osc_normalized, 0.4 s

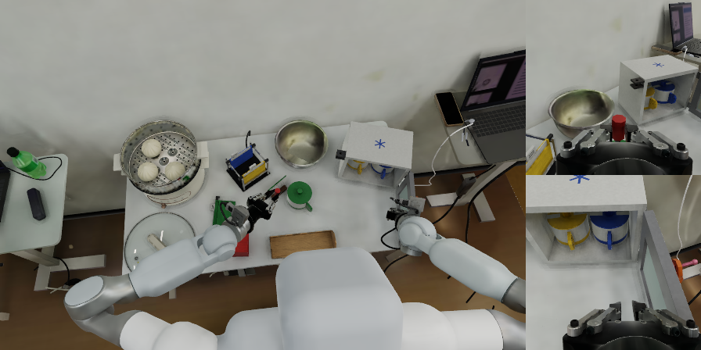R 405 -438 185, 53 -21 -82, -35 -94 2, 15. L 482 -19 287, 64 -64 -42, -71 -71 0, 18. Camera 14 57 1409, 43 -3 -90, -11 -99 -2

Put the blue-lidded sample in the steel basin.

[0.498, -0.068, -0.156, -0.004, 0.001, -0.003, 0.31, 0.000, 0.000, 0.000, 0.000, 0.000, 0.000, 1.00]
